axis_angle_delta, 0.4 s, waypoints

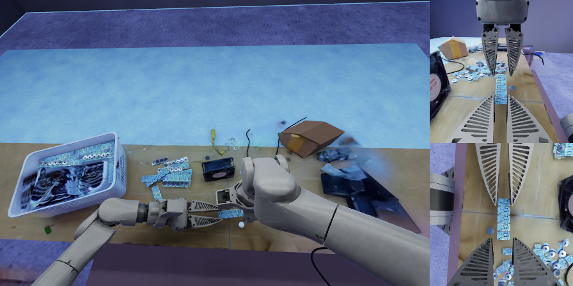R 549 -74 58, 0 2 -100, 99 12 0, 41. L 542 20 38, 10 -90 -42, -99 -11 0, 26. Camera 394 -9 759, 52 6 -85, 4 -100 -4

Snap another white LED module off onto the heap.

right position: -0.1 0.6 -0.3; rotation: -0.93 -0.37 0.02 1.0; gripper: 4.1
left position: -0.2 -0.1 -0.1; rotation: 0.25 0.80 -0.54 0.3; gripper: 0.0
